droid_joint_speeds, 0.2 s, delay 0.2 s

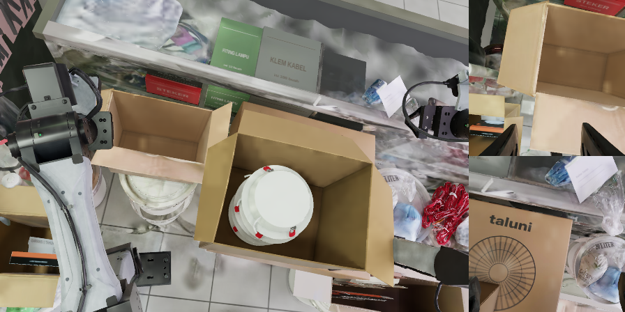R joints -14 77 99 -84 -5 -12, 274 -362 304, 48 -2 -88, -2 -100 2, 98. L joints 15 72 82 -75 8 12, 269 357 249, 45 -2 -89, 1 -100 2, 44. Camera -5 206 892, 31 -19 -93, -6 -98 18

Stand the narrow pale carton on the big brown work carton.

[0.00, 0.00, 0.00, 0.00, 0.00, 0.00, 0.00, 0.10, -0.20, -0.77, 0.78, 0.14, 0.22, 0.55]
